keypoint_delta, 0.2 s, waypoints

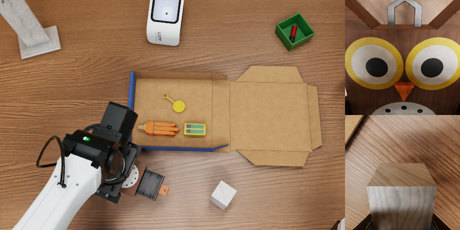R 430 812 331, -9 99 -6, 77 11 63, 40. L -148 820 148, 0 100 5, 36 -5 93, 77. Camera 905, -4 95 32, 100 4 0

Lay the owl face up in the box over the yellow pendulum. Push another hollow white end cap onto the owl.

R399434497413454521383478514 L529456540558472506482490653
